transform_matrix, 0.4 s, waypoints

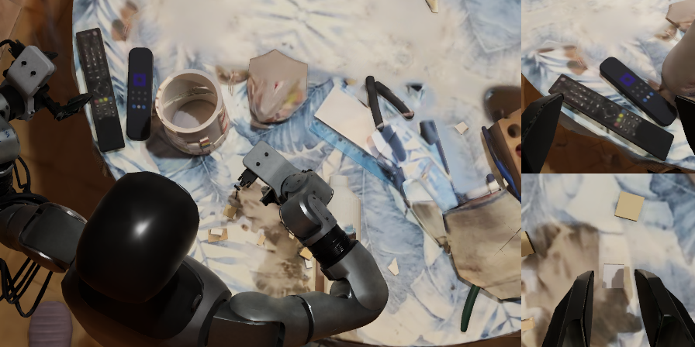R 233 -69 31, 9 39 -92, 96 -27 -2, 29. L 223 281 163, 74 -30 -60, -37 -93 1, 82. Camera 31 -146 1291, 16 8 -98, 44 -90 0
right matrix: 0.260 0.961 0.092 0.233 0.879 -0.275 0.389 -0.069 0.399 -0.020 -0.917 0.031; gripper: 0.029
left matrix: 0.556 -0.373 0.743 0.223 -0.218 -0.928 -0.303 0.281 0.802 0.007 -0.597 0.163; gripper: 0.082

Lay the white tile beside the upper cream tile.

right matrix: 0.285 0.954 0.092 0.231 0.888 -0.299 0.348 -0.077 0.359 -0.017 -0.933 0.011; gripper: 0.030
left matrix: 0.556 -0.373 0.743 0.223 -0.218 -0.928 -0.303 0.281 0.802 0.006 -0.597 0.164
